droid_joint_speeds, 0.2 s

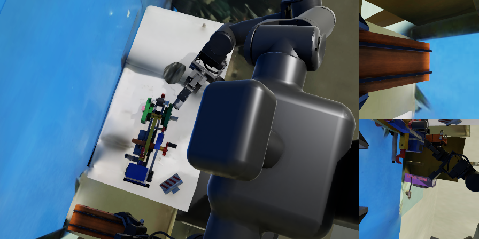R joints 26 -44 12 -101 95 -40 -59, 208 -134 159, 29 94 19, -17 -15 97, 76. L joints 45 16 6 -119 18 14 6, 285 316 40, 83 5 -56, 5 -100 0, 82. Camera 124 99 1150, 6 -18 -98, -95 -32 0

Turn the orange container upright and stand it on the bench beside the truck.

[0.00, 0.00, 0.00, 0.00, 0.00, 0.00, 0.00, 0.28, -0.01, 0.00, 0.00, 0.00, 0.00, -0.01, 0.00, 0.61]
